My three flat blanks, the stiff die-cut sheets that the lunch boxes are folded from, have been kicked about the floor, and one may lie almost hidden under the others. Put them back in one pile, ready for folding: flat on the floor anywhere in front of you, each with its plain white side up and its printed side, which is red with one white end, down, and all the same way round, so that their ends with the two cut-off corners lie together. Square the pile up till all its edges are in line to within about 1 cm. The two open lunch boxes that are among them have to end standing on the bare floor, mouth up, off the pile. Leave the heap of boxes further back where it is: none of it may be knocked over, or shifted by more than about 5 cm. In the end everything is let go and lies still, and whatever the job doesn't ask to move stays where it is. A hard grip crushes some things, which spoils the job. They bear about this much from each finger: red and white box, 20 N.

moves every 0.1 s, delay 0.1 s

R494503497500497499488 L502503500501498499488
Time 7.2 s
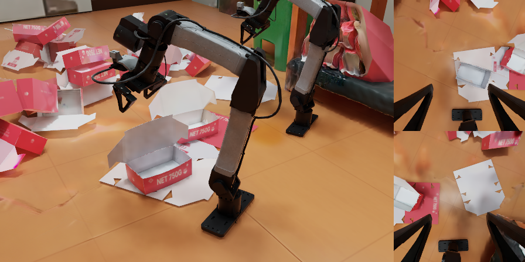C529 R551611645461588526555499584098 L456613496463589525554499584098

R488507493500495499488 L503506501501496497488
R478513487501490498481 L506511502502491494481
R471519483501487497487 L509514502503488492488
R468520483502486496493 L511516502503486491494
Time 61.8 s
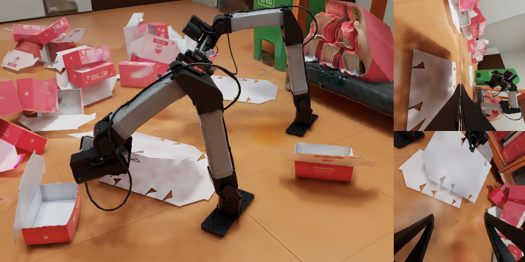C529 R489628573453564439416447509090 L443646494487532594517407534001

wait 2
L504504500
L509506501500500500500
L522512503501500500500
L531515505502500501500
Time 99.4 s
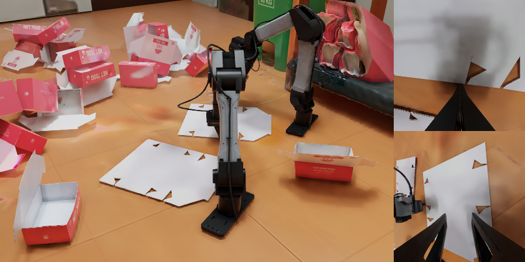C529 R534661629449578463520553583041 L520684570500600500600500499000

R497481483468498511495 L500511500
R497481483468500512486 L500511500
R497483484468501512488 L500511500
R497485485470502512493 L500511500
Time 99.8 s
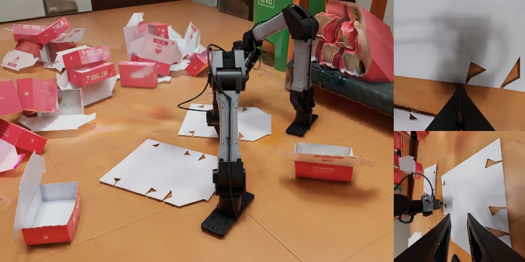C529 R534657627442560445515574565025 L520684570500600500600500499000

R496486487471503512500 L500511500
R496488490477503510500 L499511500
R496490493482503508500 L500511500
R497492494488502506500 L500511500
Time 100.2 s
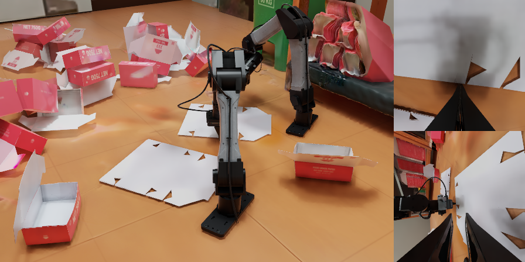C529 R533655625437544436510586549024 L520684570500600500600500499000

R498495496491501504500 L500511500
R498497497492501502500 L500511500
R499499497493501501500 L500511500
R499499498494501501500 L500511500
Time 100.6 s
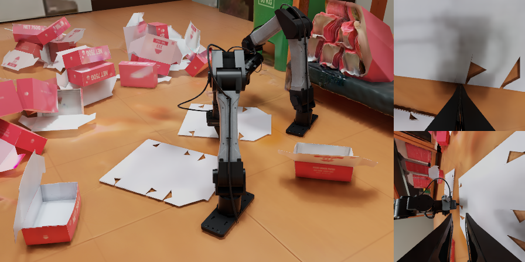C529 R533654624435540435509588546024 L520684570500600500600500499000

R499499498495501501500 L500511500
R499499499497500501500 L500511500
L500511500
L500511500
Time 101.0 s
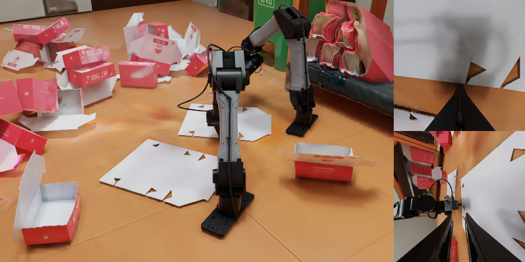C529 R532654624435536434508590542024 L520684570500600500600500499000

L500511500
L500511500
L500511500
L500511500
L500511500
R501502501502499498516 L500511500
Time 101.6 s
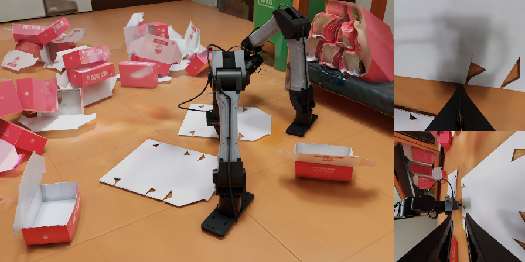C529 R532653624435536434507590542024 L520684570500600500600500499000

R501504502504498497516 L500511500
R501509504510495493525 L499511500
R502515505514492489517 L500511500
R503519508518491485513 L500511500
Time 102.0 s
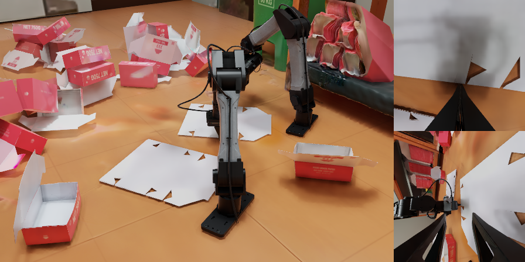C529 R532654626437542435508587548055 L520684570500600500600500499000

R503522507520489483500 L500511500
R505525508521489481500 L500511500
R506526510522489481500 L500511500
R506526511523490480500 L500511500
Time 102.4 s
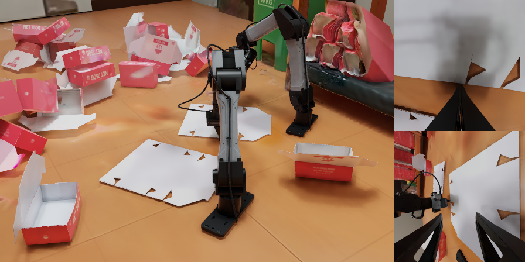C529 R532658628451562438512575565060 L520684570500600500600500499000

R506525513523490481500 L500511500
R506525514524490481500 L500511500
R506525516524491482500 L500511500
R506524517525491482500 L500511500
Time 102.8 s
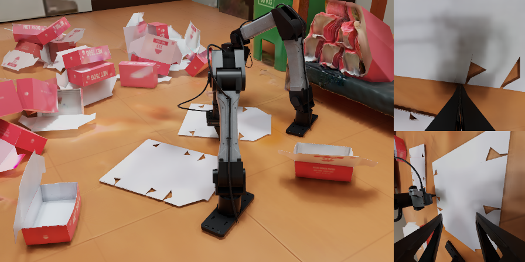C529 R532663629469580448514558580060 L520684570500600500600500499000

R505523519525491482500 L500511500
R504522520526491483500 L500511500
R503522521526491483500 L500511500
R504522520525492484500 L500511500
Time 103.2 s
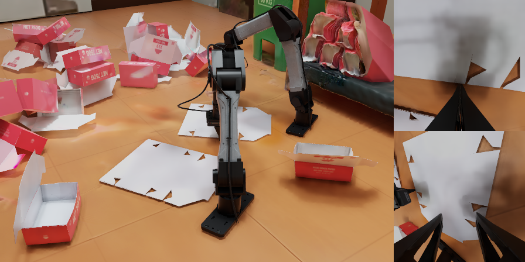C529 R533669632488592463510538592060 L520684570500600500600500499000

R503521521524493485500 L500511500
R502523519520495489500 L500511500
R501523517516497492500 L500511500
R500519514512499495500 L500511500
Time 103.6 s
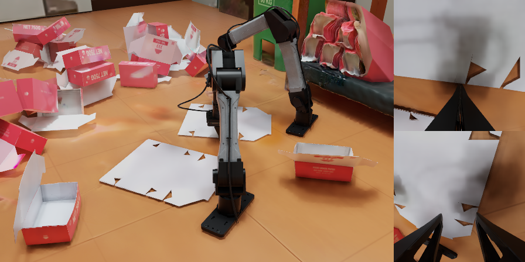C529 R533675635501598478506522597060 L520684570500600500600500499000

R502519511509501497500 L500511500
R502518507506501498500 L500511500
R502518505505501498500 L500511500
R501515505505501498500 L500511500
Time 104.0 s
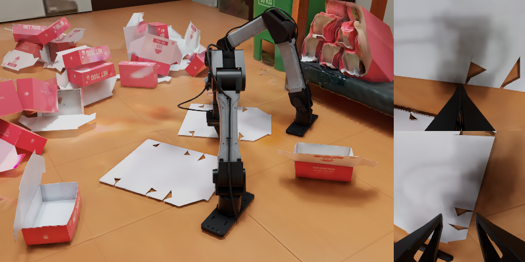C529 R533679636503598482505518598060 L520684570500600500600500499000

R502514504504501498500 L500511500
R502514504504501498500 L499511500
R502513503504501498500 L500511500
R502513503504501498500 L500511500
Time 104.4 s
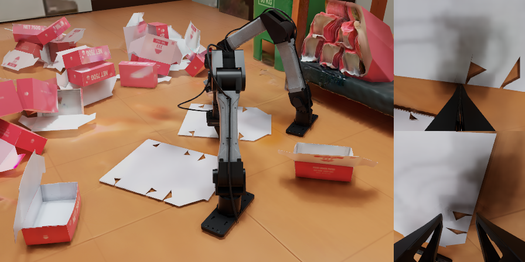C529 R533681636503598482505518598060 L520684570500600500600500499000

R502512503504501498500 L500511500
R502511503504501498500 L500511500
R503510502503501498500 L500511500
R503508502503501498500 L500511500
